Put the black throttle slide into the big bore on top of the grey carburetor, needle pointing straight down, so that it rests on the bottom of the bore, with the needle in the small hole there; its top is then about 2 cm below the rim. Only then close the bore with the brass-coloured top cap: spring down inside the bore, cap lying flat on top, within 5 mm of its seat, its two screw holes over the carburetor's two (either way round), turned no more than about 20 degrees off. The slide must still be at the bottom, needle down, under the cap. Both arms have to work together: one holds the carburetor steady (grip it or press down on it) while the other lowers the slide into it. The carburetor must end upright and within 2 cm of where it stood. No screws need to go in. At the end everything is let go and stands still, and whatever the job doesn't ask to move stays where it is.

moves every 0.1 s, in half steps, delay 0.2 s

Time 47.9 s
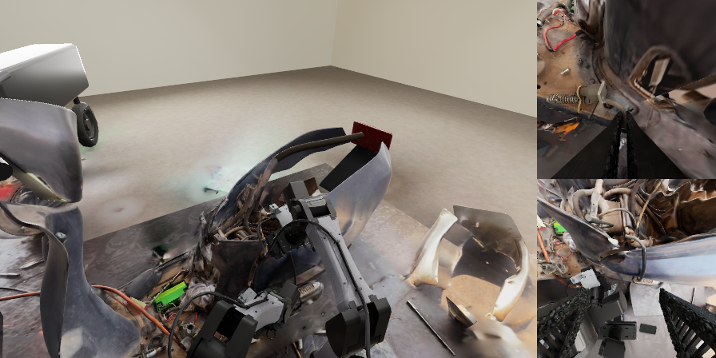C533 R512655401475589539585500553092 L481722385447574541562501579008

L497380471516506477493
L491370473524506472493
L485372477529508465493
L483378485534508459493
L485380490537510454493
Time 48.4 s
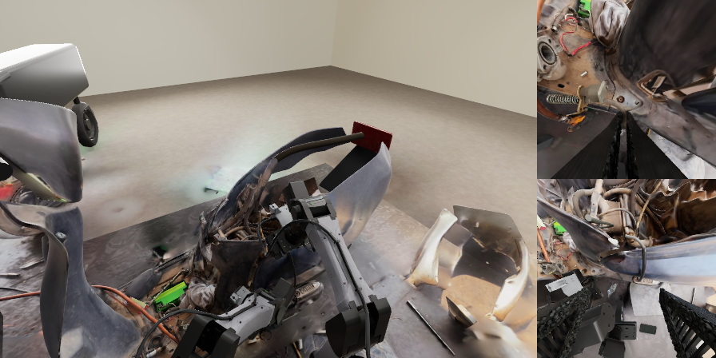C533 R512655401475589539585500553092 L478706379459578547562486577009

L492378494541512451493
L496380495543514450493
L496382495543516450493
L488392496543516450493
L482398495545516451493
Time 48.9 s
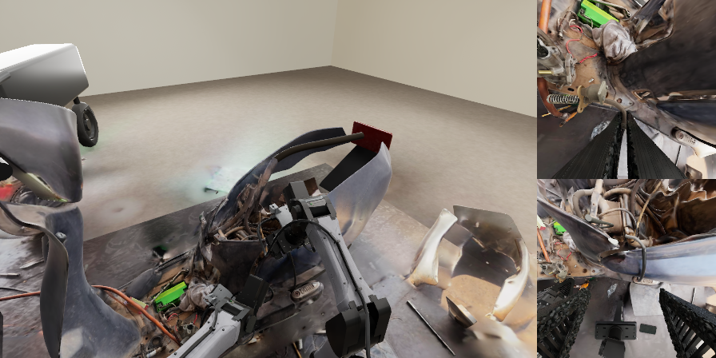C533 R512655401475589539585500553092 L473691375479576561557459571009

L477408493548518450493
L475410492551520450493
L476408494552520450493
L479402496555522450493
L484398496557526451493
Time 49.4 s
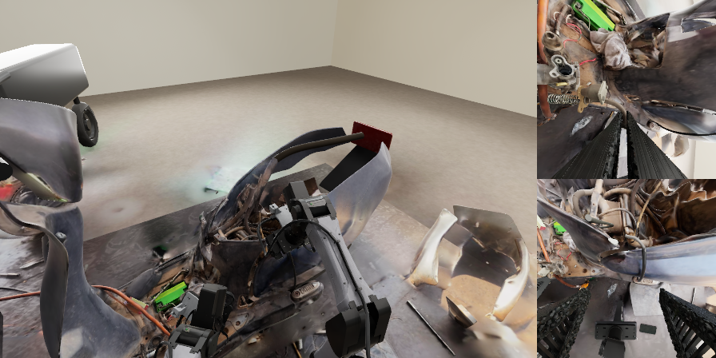C533 R512655401475589539585500553092 L460685370499568574541433562009

L485396494560528452493
L487392491561530455493
L489388487563530456493
L489384486565530457492
L492386485565530461492
